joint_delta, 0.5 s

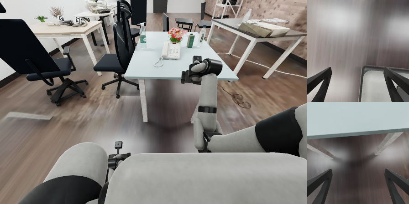R joints -7 -12 1 -123 6 89 19, 605 -169 54, 68 -9 -73, -13 -99 0, 89. L joints 40 20 8 -109 10 42 -2, 301 275 -368, 41 4 -91, 9 -100 0, 89. Torso joints 450. Base. Camera 63 58 432, 69 0 -72, 0 -100 0

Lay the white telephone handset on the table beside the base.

R474446494538450500500500 L470482488585479446490500 T530 B500500500
